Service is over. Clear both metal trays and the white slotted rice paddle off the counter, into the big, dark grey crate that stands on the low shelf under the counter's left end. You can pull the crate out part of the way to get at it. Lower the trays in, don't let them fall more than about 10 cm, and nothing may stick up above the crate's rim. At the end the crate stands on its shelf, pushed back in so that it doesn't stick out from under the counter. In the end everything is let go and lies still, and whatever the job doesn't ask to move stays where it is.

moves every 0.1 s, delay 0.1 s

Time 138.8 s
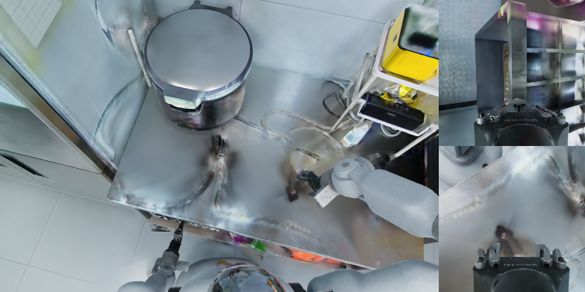C567 R572770325482596520436473572063e615630258 L457894317520543588490590458000e427778214

L503496504
L503497503
L502498502
L502498502
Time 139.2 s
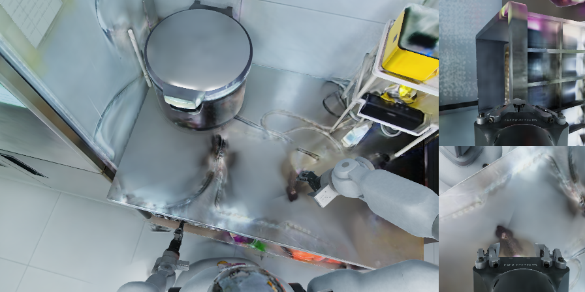C567 R572770325482596520436473572063e615630258 L458893318520543588490590458000e427778214

L501498502
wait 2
L499498495500500500540
L497498489500500500540
L495499488500500500533
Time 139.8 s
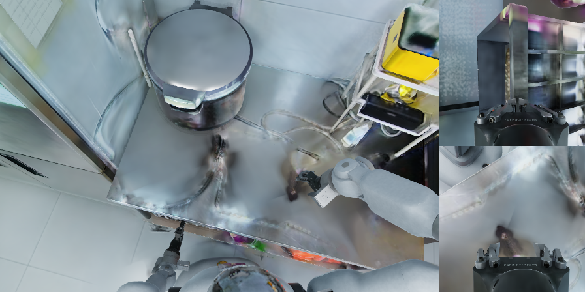C567 R572770325482596520436473572063e615630258 L459892318521541589491591460017e427778213

L491502482498499501514
L490501479
L491499479
L490498481
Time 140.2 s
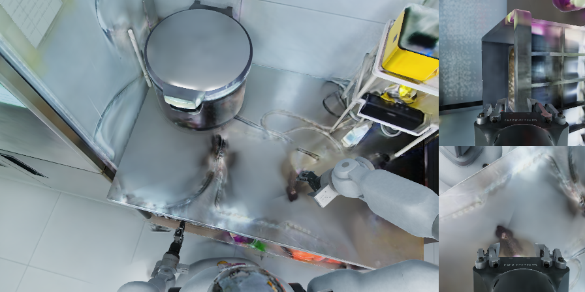C567 R572770325482596520436473572063e615630258 L458888314521540589491591461040e425776209

L490499480
L491501482
L492499484
L491495486
